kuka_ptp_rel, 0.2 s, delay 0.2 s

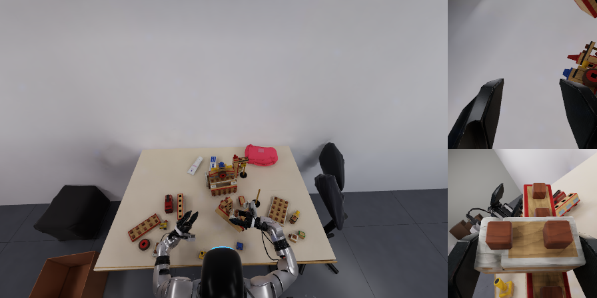R joints -40 -53 13 1 80 41 50, 296 -47 180, 21 98 5, 83 -15 -54, 63. L joints -19 32 7 14 48 -58 28, 303 141 182, 60 -59 54, 28 -47 -84, 47. Camera -61 -8 1004, 70 1 -72, 2 -100 1

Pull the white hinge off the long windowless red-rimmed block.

R: PTP_REL {A1 0.01, A2 -0.01, A3 0.00, A4 0.05, A5 -0.03, A6 -0.03, A7 0.05}
R: GRIP(22.7)
L: PTP_REL {A1 -5.00, A2 0.67, A3 -3.55, A4 3.12, A5 13.56, A6 2.09, A7 12.29}
L: GRIP(47.7)
